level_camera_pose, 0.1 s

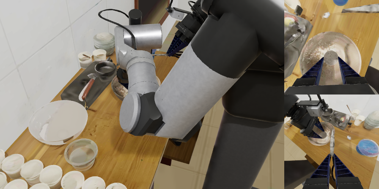R 101 519 841, -67 69 -27, -26 12 96, 15. L -18 599 737, -2 90 43, 100 0 4, 51. Camera 636, 0 65 76, 100 0 0
R525630460433569473474512596015 L495650434498590543600500504051

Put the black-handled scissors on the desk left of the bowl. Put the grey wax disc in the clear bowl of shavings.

R525630461433569473474511596000 L495653433498591542600500504015
